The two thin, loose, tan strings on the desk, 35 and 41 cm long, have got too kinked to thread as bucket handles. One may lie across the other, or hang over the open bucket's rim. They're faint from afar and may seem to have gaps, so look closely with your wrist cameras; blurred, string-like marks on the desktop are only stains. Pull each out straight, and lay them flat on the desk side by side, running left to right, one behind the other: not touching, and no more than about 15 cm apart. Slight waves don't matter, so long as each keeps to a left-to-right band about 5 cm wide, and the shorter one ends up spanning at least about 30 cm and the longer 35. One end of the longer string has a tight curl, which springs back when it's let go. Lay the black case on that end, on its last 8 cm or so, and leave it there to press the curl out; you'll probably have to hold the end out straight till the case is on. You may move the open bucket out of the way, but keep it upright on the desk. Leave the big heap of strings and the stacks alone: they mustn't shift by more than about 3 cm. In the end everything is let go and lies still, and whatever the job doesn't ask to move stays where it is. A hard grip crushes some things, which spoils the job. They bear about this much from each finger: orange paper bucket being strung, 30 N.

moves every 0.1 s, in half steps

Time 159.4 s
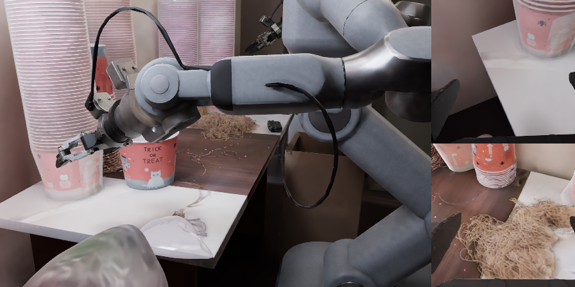C517 R528535644421561491487497599100e661505599 L430571439435557551565506576101e572520391

R499506494500494502495 L509500507502508502494
R499512488500486502495 L517502515502516502494
R498528478498474502484e495466533 L534508521504532502481
R495538470498464504487e488466547 L549508534507546505484
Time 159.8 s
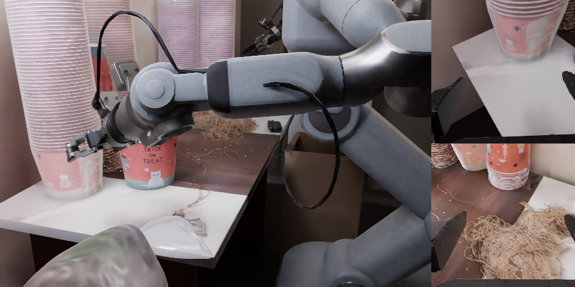C517 R527536640421558483476495597093e661503602 L434570444442554561575506566091e570518390

R499554462496454504475 L561516537506556503469
R498558458497448506481 L570518546506562501476
R496560458496448504471 L568514546504560500464
R496560458496450502480 L570514548502556498476
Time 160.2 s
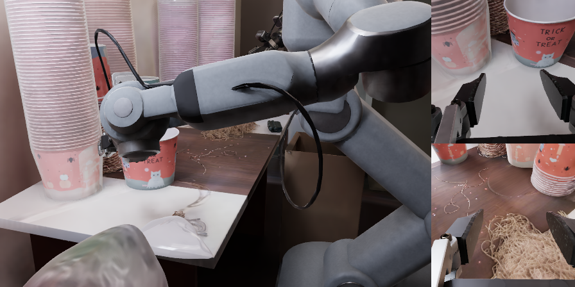C517 R527548629432554451439495579059e651499619 L451572458477549584597506523048e558511385

R496558458498450502471e432466590 L569516556494548499471
R496560458498450500480e422456593 L570520564488544497482
R500566454500452496476 L575522580478536498483e452440484
R500568452502454496485 L576528588470530501491e459436486
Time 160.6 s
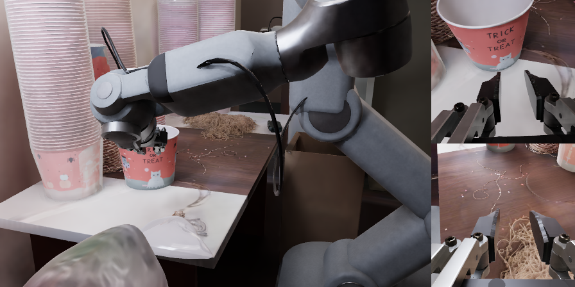C517 R527560620454554429415494552028e636492636 L464577471500560580600506495021e546501383

R495570446509458493486 L585534601464524499495
R495574442515462491492e409454558 L584536607460518502500
R494576434525472488500e437464536 L588532611456514504500
R498582430535482485500 L590532609452510504500
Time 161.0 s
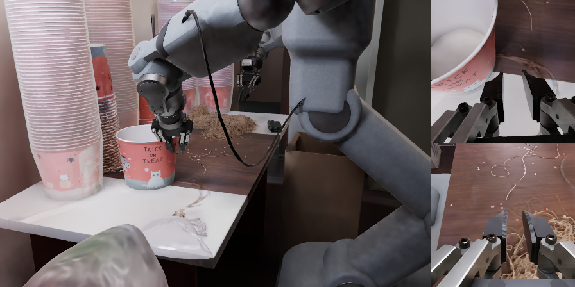C517 R525574611472565429405495532018e621486646 L475583489504578563599505488019e532485382

R498566430535492487500 L592536582452510502500
R496554434533500487500 L594542582458510498500e311410637
R498536450525502492500 L572526564472508498500
R501522462518500494500 L544514544482506500500
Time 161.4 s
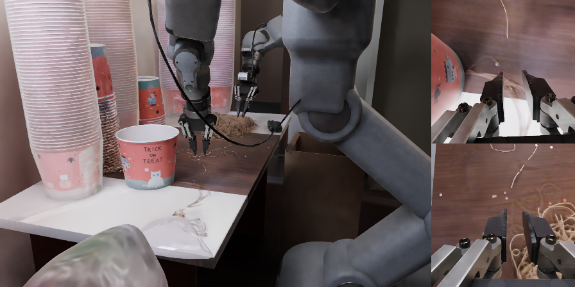C517 R524586601479582447405496531018e618484647 L488590502504593537599503484019e495458405

R502510480508502495500 L520506522492502499500
R503502488 L509500509e486490519
R502502496 Le497490508
hold
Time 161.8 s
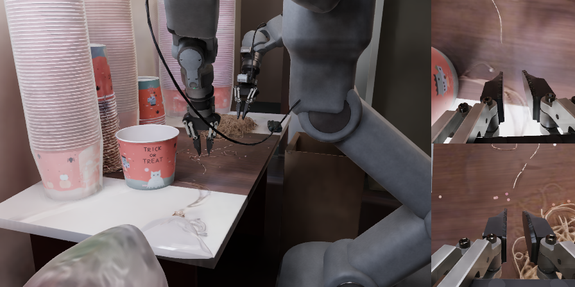C517 R524588599480585450405496531018e618484647 L491591505504594533599501483019e490457411

hold
hold
R499504494506504497500 L501504506498500500500
R497510490514510495500 L501510508492502501500
R494516476525520490500 L499520516484502503500e444478589
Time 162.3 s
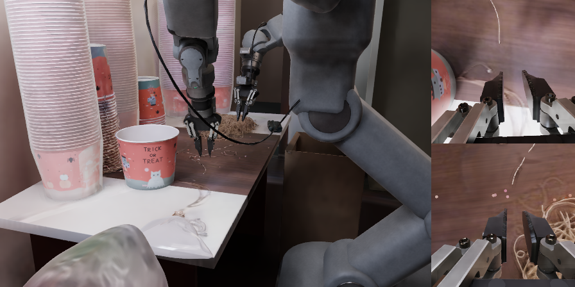C517 R523590599480589459408497538018e615483648 L491592506504596529599501483019e486456417

R489522469533528483500 L498528524478502504500e428474623
R490528451538530477500 L500538528472506504500
R491538449542534470500 L499544530470504505500
R500540454534526471500 L499540532476504504500e452504643
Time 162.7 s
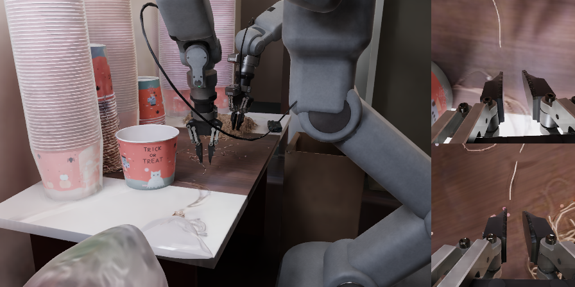C517 R519596587488598482418500558018e590475653 L492599510502599510598500482019e474455442

R508546495541530468500e205374458 L498538528482502504500e470494637
R507540511538526473500e268416444 L491528515486502505500
R505532510530518479500e328452443 L493520509490502503500
R501518506515506491500e417484467 L496510504e500490542
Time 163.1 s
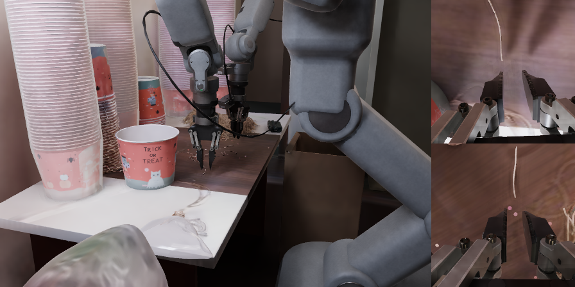C517 R520602587501600501428500569018e553460646 L491604513500600502598500481019e470455459

R496506502 L496504504e502486528
R494500501 L494500497
R494500501 L496500498
R494500501
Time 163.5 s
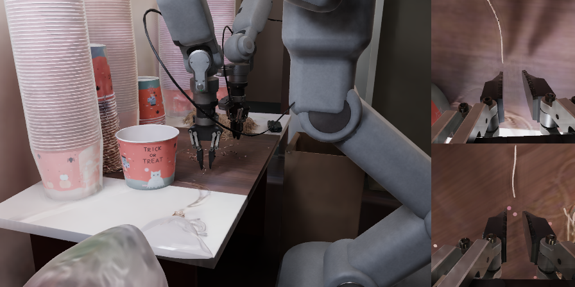C517 R520602587502600503428500569018e550460645 L491604513500600501598500480019e470454463

R496500500
hold
hold
R496502498 L498502502
R496504496 L499504506
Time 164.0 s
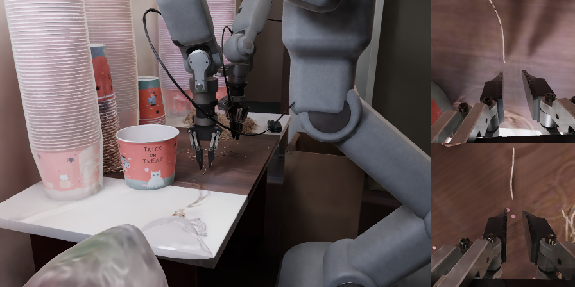C517 R519602587502600503428500569018e550460645 L491604513500600501598500480019e470454463

R493504495e462474473 L499504508e506478544
R493504495e451464466 L501506508e508474549
R494504503502496500500 L492504505
R500504502 L494504503
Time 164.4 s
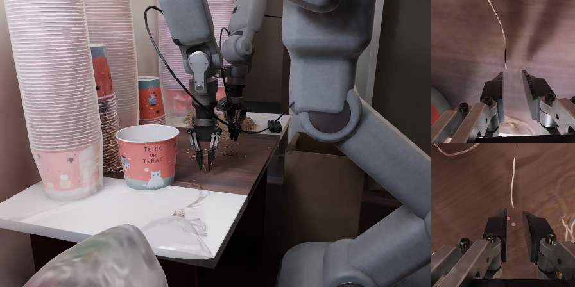C517 R518603586501600502427500569018e543456640 L490605515500600501598500481019e471451470

R498504498e463474469 L499504506
R498506496e452468458 L501504508e502496520
R496504502 L501506510e502496522
R500504504 L496504504
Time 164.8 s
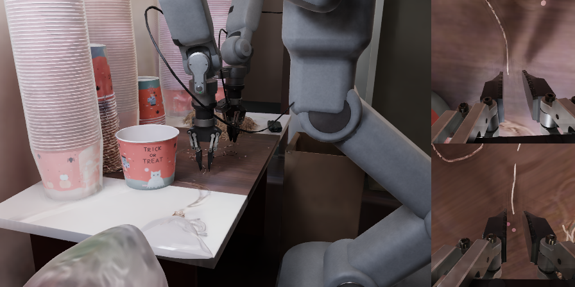C517 R517604585501600502427500568018e536452635 L490606516500600501598500480019e471451473

R498504500e467478467 L496504504
R496506496500498498500e458476458 L499506506
R494504503 L501506508
R496504504 L501504506
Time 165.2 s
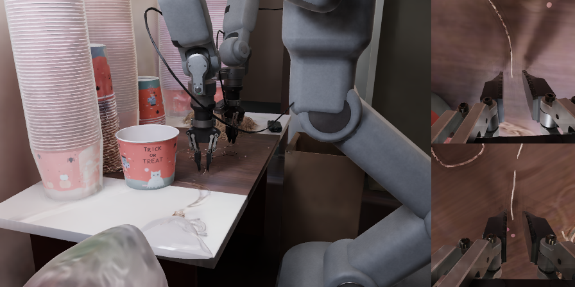C517 R516605584502600502426500568018e531449629 L490607517500600501598500481019e471451474

R498504500e480490478 L501504508
R498504496e475488472 L501504508
R498504502 L503504506
R500504504 L502504504
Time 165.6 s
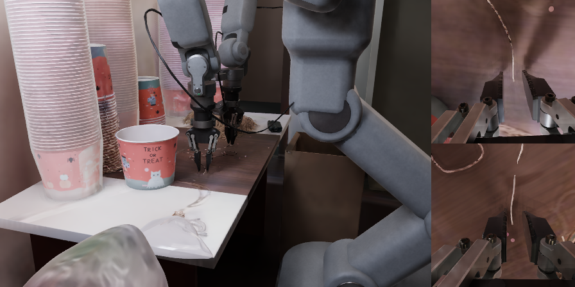C517 R515606583502600502426500567018e528448626 L489608518500600501598500481019e471452475

R502506504 L502506502
R504506502 L502506502
R504506502e487496485 L500506502
R502506504e484496483 L500506502
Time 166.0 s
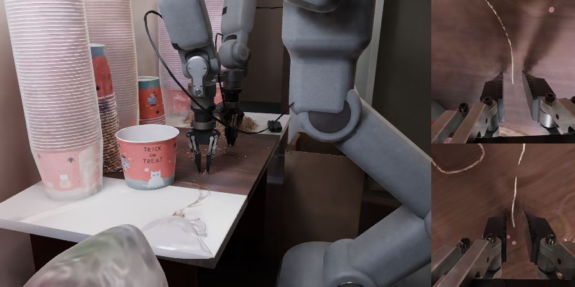C517 R515607583502600502426500568018e527449625 L490609518500600501598500481019e471453475

R503506506 L500508502
R500500500 L500500500
R500500500
L500498500
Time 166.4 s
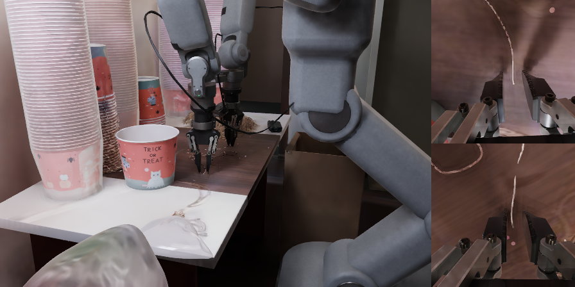C517 R515607583502600502426500568017e526448624 L490609518500600501598500481019e471453475

hold
R502502502
R502504502
R502506502
R500500500 L500500500
hold
R500498500
hold
R500502500 L500502500
R500504502 L500506500
R500506500500500500492 L500506500500500500491
R500508500500500500492 L498506500500500500491
R502508500500500500485 L496508500500500502484
R502502502500500500489 L494508501500500502489
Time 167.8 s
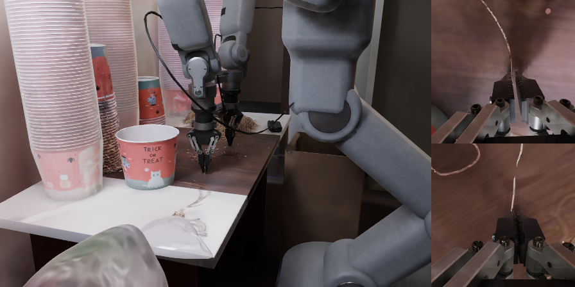C517 R514608583502600502426500568002e526449624 L490609518501600501598500480002e471453475

R500500500500500500504 L500500500500500500504
R500500500500500500507 L500500500500500500507
R500498500500500500506 L500500500500500500506
R500496502
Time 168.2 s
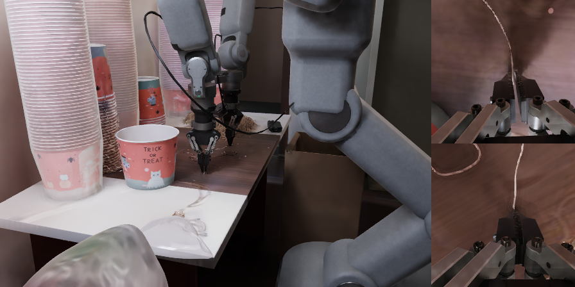C517 R514607583502600502426500567003e525449624 L490609518500600501598500480004e471453475

hold
R502500502
R504502502 L500502500
R504504500500500500505 L500504500500500500506
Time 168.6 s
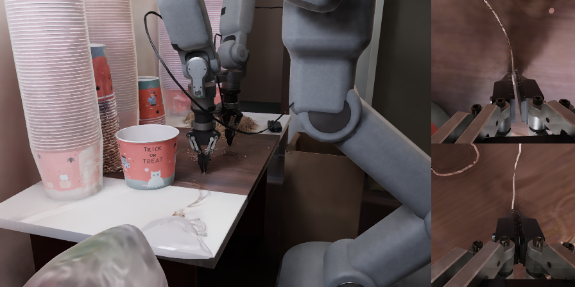C517 R514607583502600502426500567004e526448624 L490609518500600501598500480004e471453475

R502506500500500500505 L500506500500500500506
R502504500500500500494 L500506500500500500495
R502506500500500500493 L502508500500500500493
R502506500 L500508500
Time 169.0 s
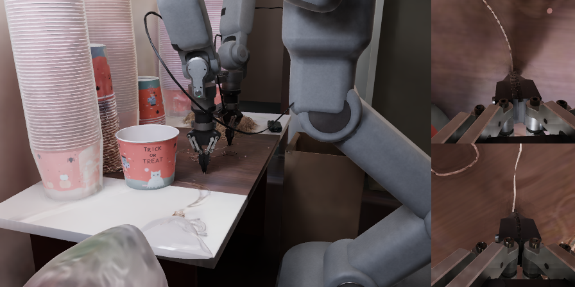C517 R514608583501600502426499567000e525449624 L490609518501600501598500480000e471453475

R502504500 L498504500
R502496500 L498494500
R502486500 L498486498
R505478506 L499476494
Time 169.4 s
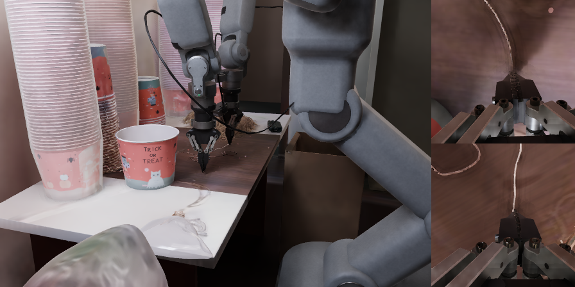C517 R514607583501600502426499567000e526448624 L490608518500600502598500480000e471453475

R507474509 L505474488
R509476513e516470497 L507476483
R509478513e514472495 L508478481
R505488510 L507488487
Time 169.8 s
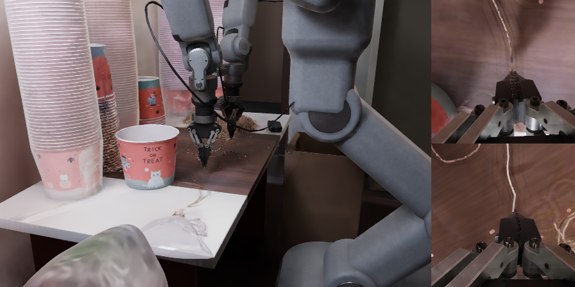C517 R516602586502600503426499567000e529442624 L490603515500600502598501481000e472448471

R502496504 L503496494
hold
hold
hold
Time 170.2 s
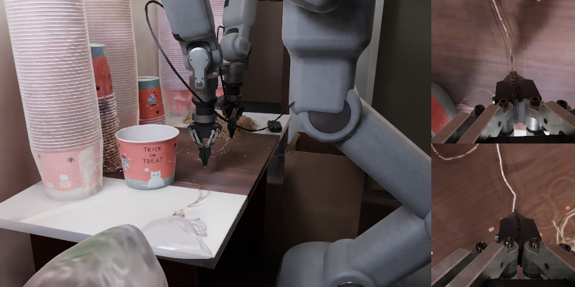C517 R516602586502600503426499567000e529442624 L491603515500600502598500480000e472448471

hold
hold
hold
hold
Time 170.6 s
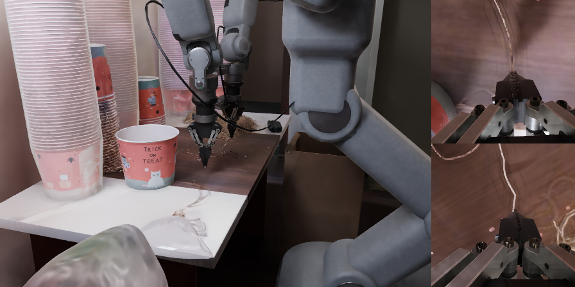C517 R516602586502600503426499567000e530442624 L491603515500600502598500480000e472447471

hold
hold
hold
hold
